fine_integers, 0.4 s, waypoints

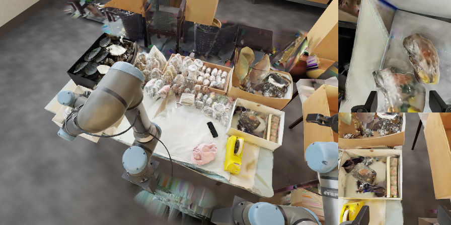R 376 -362 434, 48 0 -88, 3 -100 2, 87. L 235 764 89, 42 15 -90, -84 -30 -44, 69. Camera -156 59 1067, 47 20 -86, 40 -92 0
37589,-36211,43440,30314,470,7793,8732,23504,76445,8860,-22401,15835,-3722,6855

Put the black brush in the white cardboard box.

37590,-36210,43441,30314,471,7793,8739,20949,76230,14308,-22439,15811,-3760,6850
